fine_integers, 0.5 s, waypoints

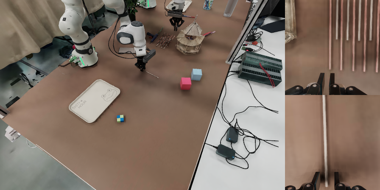R 425 -402 16, 11 -2 -99, -15 -99 0, 27. L 468 132 67, 7 -10 -99, -100 -2 -7, 13. Camera 857 -1141 858, -30 50 -81, 87 49 -2
42511,-40188,1556,31183,-2328,1694,2672,46837,13240,6718,22168,-21867,1876,1257

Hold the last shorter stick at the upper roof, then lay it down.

42538,-40176,1522,31195,-2285,1673,4,46835,13375,7016,22118,-21811,1929,2692
